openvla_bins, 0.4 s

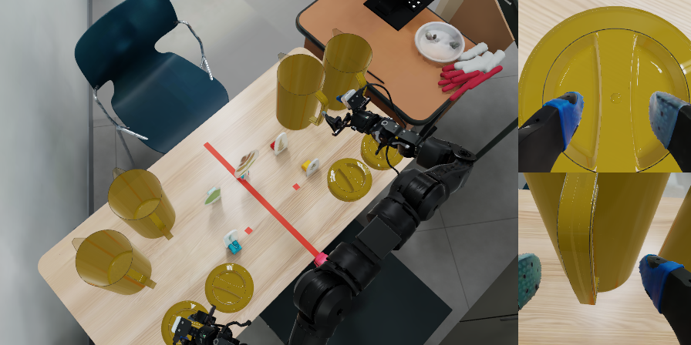R 219 -203 1366, -67 -44 60, 68 -69 24, 63. L -207 443 1281, -62 4 78, 38 -86 34, 43. Camera 1415, 0 -36 -93

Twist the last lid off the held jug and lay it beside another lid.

137 135 122 128 128 128 177 128 125 120 128 128 128 121
